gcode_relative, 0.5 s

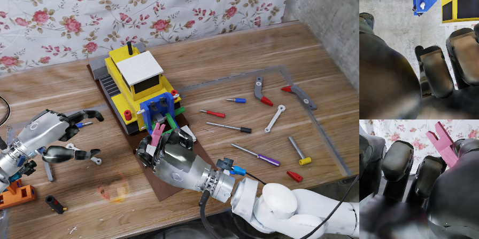R 422 42 286, 84 28 -46, -4 -82 -58, 15, tips 54 -141 239, 54 -168 240, 48 -134 149, 70 -130 139, 78 -143 115. L 489 176 257, 1 -85 -53, 80 -32 52, 65, tips -33 121 243, -34 197 243, -7 147 143, 14 148 139, 24 161 123. Camera 64 92 893, 54 -16 -83, -29 -96 0

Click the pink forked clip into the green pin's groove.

T1 G91 G1 X15.4 Y-29.8 Z48.6 A5.4 B-13.4 C-3.6 S0.0
T2 G91 G1 X-7.0 Y-23.0 Z14.7 A-13.1 B5.6 C1.1 S58.4
T2 M100 (thumb) 1.3 2.9 -0.4
T2 M100 (index) 1.5 -3.8 -0.3
